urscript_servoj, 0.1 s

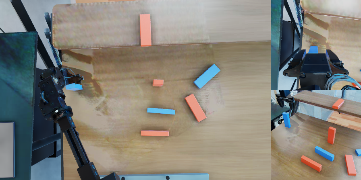R joints 28 40 -30 -2 71 20, 414 219 126, 14 3 -99, 15 -99 -1, 55. Camera 352 1 845, 5 4 -100, 0 -100 -4
servoj([0.4949, 0.6929, -0.5270, -0.0275, 1.2449, 0.3489])
rq_move(4)

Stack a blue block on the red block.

servoj([0.5108, 0.7341, -0.5786, -0.0213, 1.2977, 0.3538])
rq_move(0)
